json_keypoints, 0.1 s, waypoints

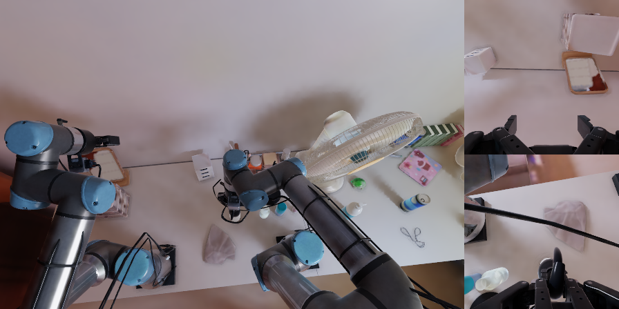R 188 -64 167, -20 3 -98, 17 99 0, 21. L 377 366 437, 49 0 -87, -2 100 -1, 88. Camera -83 -45 1099, 49 -3 -87, -10 -99 -2
{"right": {"points": [212.2, -67.7, 284.2, 184.2, -83.9, 166.8, 191.3, -43.6, 166.7]}, "left": {"points": [317.5, 365.8, 541.7, 375.7, 419.7, 436.9, 377.7, 312.2, 437.9]}}

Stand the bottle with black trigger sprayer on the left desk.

{"right": {"points": [211.0, -66.4, 278.9, 184.8, -72.4, 161.6, 188.2, -52.7, 161.5]}, "left": {"points": [317.5, 365.8, 541.8, 375.7, 419.8, 436.9, 377.7, 312.2, 437.9]}}
